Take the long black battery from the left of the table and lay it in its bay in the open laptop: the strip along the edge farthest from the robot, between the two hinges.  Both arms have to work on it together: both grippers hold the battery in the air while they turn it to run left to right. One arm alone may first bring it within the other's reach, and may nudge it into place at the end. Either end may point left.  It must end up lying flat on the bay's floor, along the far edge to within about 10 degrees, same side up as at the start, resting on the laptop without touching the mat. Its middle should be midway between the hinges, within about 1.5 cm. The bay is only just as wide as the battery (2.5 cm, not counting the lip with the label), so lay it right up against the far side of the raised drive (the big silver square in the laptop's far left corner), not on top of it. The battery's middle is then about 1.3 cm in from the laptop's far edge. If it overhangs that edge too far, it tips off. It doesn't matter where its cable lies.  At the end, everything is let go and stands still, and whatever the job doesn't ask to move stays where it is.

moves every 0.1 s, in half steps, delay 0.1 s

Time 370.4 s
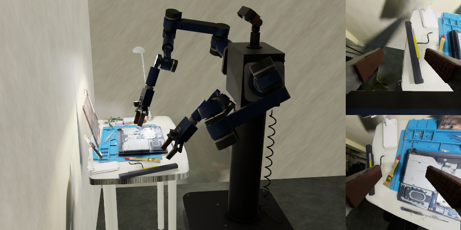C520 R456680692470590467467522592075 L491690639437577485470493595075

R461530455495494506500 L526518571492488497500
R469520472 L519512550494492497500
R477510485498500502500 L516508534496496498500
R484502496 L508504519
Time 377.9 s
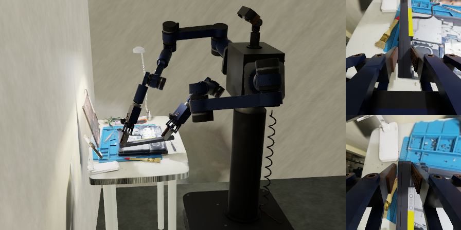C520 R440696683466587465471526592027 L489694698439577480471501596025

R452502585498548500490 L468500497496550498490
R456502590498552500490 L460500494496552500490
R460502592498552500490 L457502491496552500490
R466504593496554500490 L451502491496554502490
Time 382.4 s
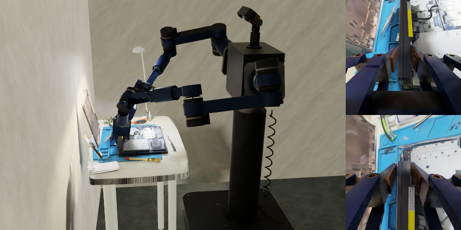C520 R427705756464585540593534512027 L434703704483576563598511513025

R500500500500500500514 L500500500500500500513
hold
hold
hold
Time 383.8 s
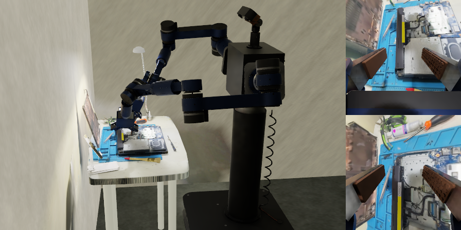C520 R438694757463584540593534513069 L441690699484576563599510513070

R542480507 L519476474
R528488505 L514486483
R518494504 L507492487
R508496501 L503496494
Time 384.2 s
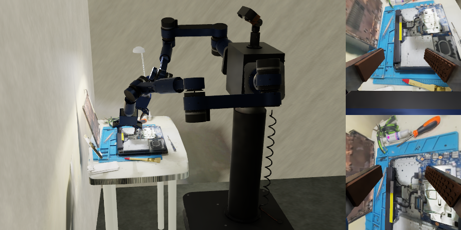C520 R446691758463584540593534513073 L444686694484576563599509513074

hold
hold
hold
hold
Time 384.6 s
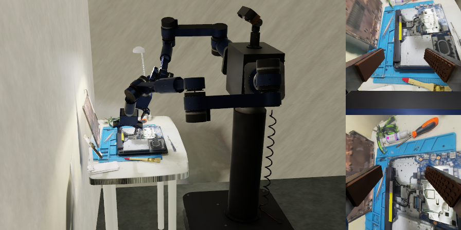C520 R447691758463584540593534513073 L445686694484576563599510513074

hold
hold
hold
hold
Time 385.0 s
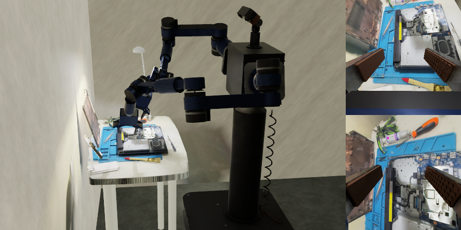C520 R447691758463584540593534513073 L445686694484576563599510513074

hold
hold
hold
hold
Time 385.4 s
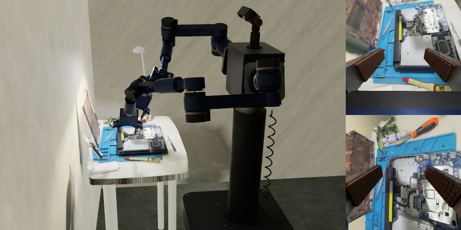C520 R447691758463584540593534513073 L445686694484576563599510513074

hold
hold
hold
hold
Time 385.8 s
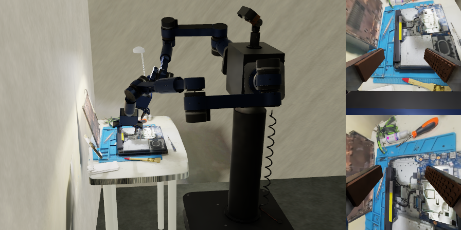C520 R447691758463584540593534513073 L445686694484576563599510513074

done
